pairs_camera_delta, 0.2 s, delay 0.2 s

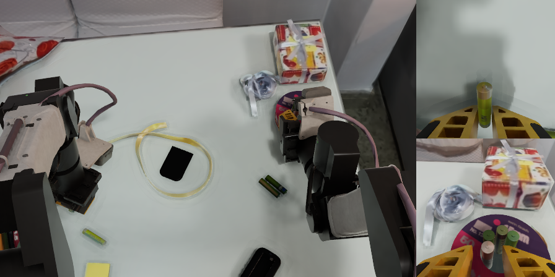R 162 -42 864, -14 -65 75, 99 -15 6, 24. L -227 110 815, -7 59 80, 92 34 -18, 9. Camera 786, 0 -46 -89

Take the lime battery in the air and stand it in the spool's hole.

R: position x=-10 y=+41 z=-87 rotation rx=-2.4 ry=-14.2 rz=-10.4 grip=+1 | L: position x=+90 y=-30 z=-37 rotation rx=+4.7 ry=+27.2 rz=+8.9 grip=-6
